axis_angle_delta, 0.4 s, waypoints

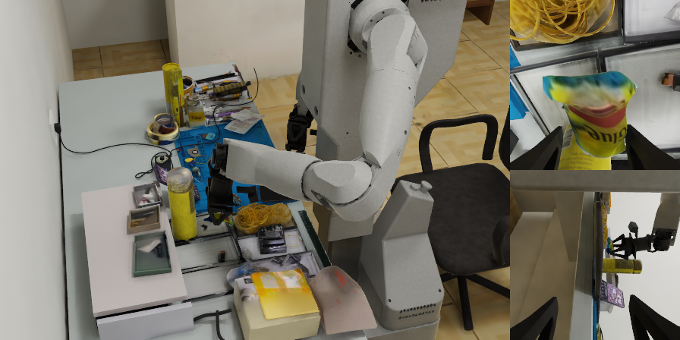R 122 -185 -2, 43 90 0, 0 0 100, 59. L 453 177 74, 16 -7 -99, 16 99 -4, 50. Camera 680 1550 1299, -19 -77 -61, -97 24 0

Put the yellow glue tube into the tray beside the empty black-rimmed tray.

right position: 0.0 0.0 0.0
left position: 1.2 5.1 -5.0; rotation: 0.90 0.40 -0.14 3.1; gripper: 4.1
